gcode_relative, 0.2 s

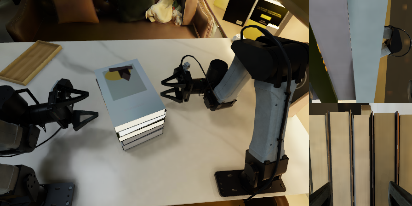R 311 -81 103, -2 100 0, 0 0 -100, 61. L 209 156 159, 16 -99 0, 0 0 100, 98. Camera -81 -2 567, 58 -7 -81, -8 -100 3

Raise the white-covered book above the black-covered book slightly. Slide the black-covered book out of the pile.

T1 G91 G1 X0.4 Y0.1 Z-0.1 A0.0 B0.0 C0.0 S60.0
